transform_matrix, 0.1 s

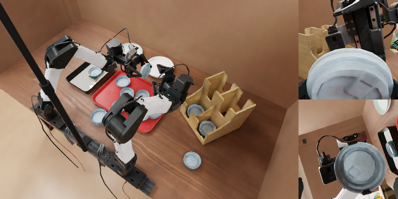R 389 -158 252, 43 90 -12, -33 4 -94, 95. L 395 -86 234, -4 -100 4, -100 4 5, 79. Camera -165 -501 965, 48 33 -81, 57 -82 0
right matrix: 0.841 -0.329 0.429 0.389 -0.443 0.036 0.896 -0.158 -0.310 -0.944 -0.116 0.252; gripper: 0.095
left matrix: 0.049 -0.998 -0.037 0.395 0.039 0.039 -0.999 -0.086 0.998 0.048 0.040 0.234; gripper: 0.079

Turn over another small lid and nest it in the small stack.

right matrix: 0.850 -0.335 0.407 0.386 -0.421 0.033 0.907 -0.150 -0.317 -0.942 -0.113 0.251
left matrix: 0.038 -0.999 -0.034 0.395 0.041 0.036 -0.998 -0.086 0.998 0.037 0.043 0.236; gripper: 0.075
